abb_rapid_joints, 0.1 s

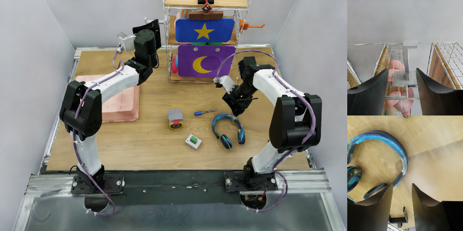R joints 3 93 66 -56 -12 -48, 284 -279 86, 10 22 -97, 79 -61 -6, 31. L joints -32 112 87 24 -38 -90, 550 61 312, 99 12 -3, 3 -1 100, 46. Camera -167 -19 861, 49 2 -87, -1 -100 -2
T_ROB_R: MoveAbsJ [3.2,92.9,65.9,-56.2,-12.1,-48.3], vmax, fine, tool0;
T_ROB_R: g_MoveTo 30.7;
T_ROB_L: MoveAbsJ [-32.4,111.9,86.7,23.5,-38.4,-89.9], vmax, fine, tool0;
T_ROB_L: g_MoveTo 45.9;

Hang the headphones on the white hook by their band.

T_ROB_R: MoveAbsJ [3.3,94.2,66.1,-54.7,-12.5,-49.1], vmax, fine, tool0;
T_ROB_R: g_MoveTo 30.4;
T_ROB_L: MoveAbsJ [-33.0,107.7,83.2,25.4,-39.1,-89.9], vmax, fine, tool0;
T_ROB_L: g_MoveTo 45.8;
